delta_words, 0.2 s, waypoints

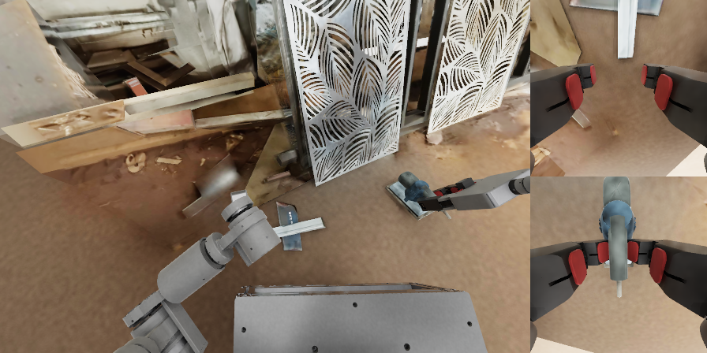R 657 820 213, -7 99 14, 91 0 42, 18. L -44 859 89, 0 100 0, 17 0 -99, 106. Camera 941, 2 94 35, 100 -2 0

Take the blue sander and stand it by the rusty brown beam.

R up 41 away 1 tipaway 1 close 9 L right 0 close 1
